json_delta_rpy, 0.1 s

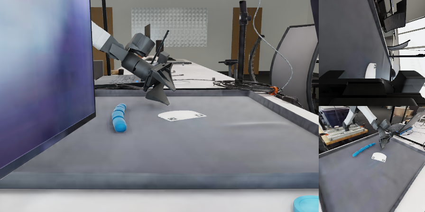R 598 56 51, 81 -34 -48, 32 -43 85, 52. Camera 572 -838 193, 0 98 -19, 100 0 0

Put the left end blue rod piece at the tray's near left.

{"arm": {"position": {"x": -7.7, "y": 0.6, "z": 1.4}, "rotation": {"roll": 0.0, "pitch": 3.2, "yaw": 2.1}, "grip": 0.71}}
